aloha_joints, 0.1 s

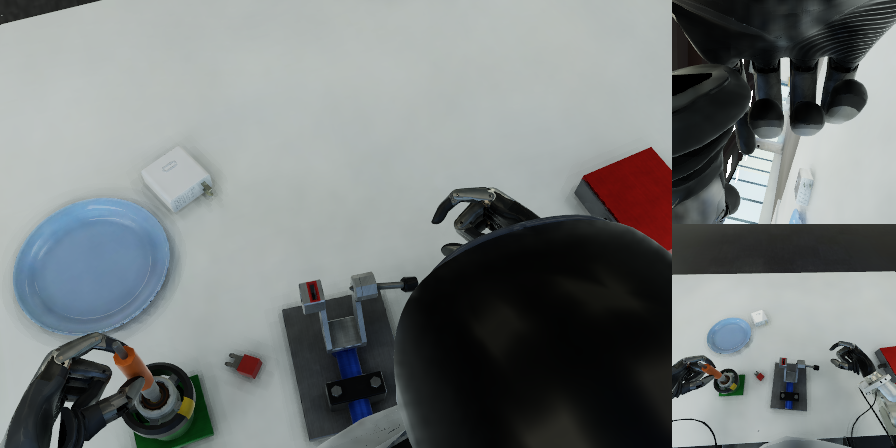R joints 10 -27 5 0 13 -16 25, 263 -102 114, 7 100 6, -100 7 0, 26, tips -5 -71 136, -6 -111 134, 5 -76 88, 19 -80 85, 30 -85 75. L joints 18 13 46 -23 -6 7 -70, 194 207 154, 16 -97 -17, 99 16 -1, 16, tips -1 80 133, -3 110 133, 7 79 84, 22 81 85, 36 82 77. Camera -32 94 714, 48 -14 -86, -27 -96 0
[0.322, 0.225, 0.810, -0.393, -0.112, 0.125, -1.218, 0.19, -0.001, 0.080, 0.133, -0.003, 0.110, 0.133, 0.007, 0.079, 0.084, 0.022, 0.081, 0.085, 0.036, 0.082, 0.077, 0.178, -0.468, 0.081, 0.006, 0.234, -0.288, 0.440, 0.31, -0.005, -0.071, 0.136, -0.006, -0.111, 0.134, 0.005, -0.076, 0.088, 0.019, -0.080, 0.085, 0.030, -0.085, 0.075]

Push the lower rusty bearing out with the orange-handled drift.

[0.323, 0.213, 0.796, -0.358, -0.097, 0.079, -1.219, 0.00, -0.001, 0.080, 0.133, -0.003, 0.110, 0.133, 0.007, 0.079, 0.084, 0.022, 0.081, 0.085, 0.036, 0.082, 0.077, 0.178, -0.468, 0.081, 0.006, 0.234, -0.288, 0.440, 0.36, -0.005, -0.071, 0.135, -0.006, -0.110, 0.133, 0.005, -0.076, 0.088, 0.019, -0.080, 0.085, 0.030, -0.085, 0.075]
